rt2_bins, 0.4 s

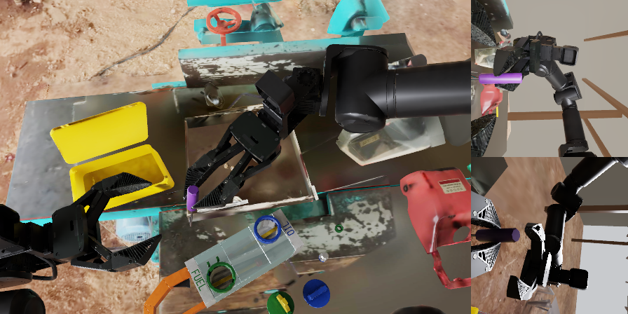R 389 -8 232, -22 94 -26, 97 24 6, 18. L 396 38 243, -22 -96 15, -98 22 -1, 85. Camera 173 34 757, 42 -23 -88, -48 -88 0

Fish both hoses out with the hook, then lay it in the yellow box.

0 92 134 143 118 133 68 255 97 139 77 195 120 149 0
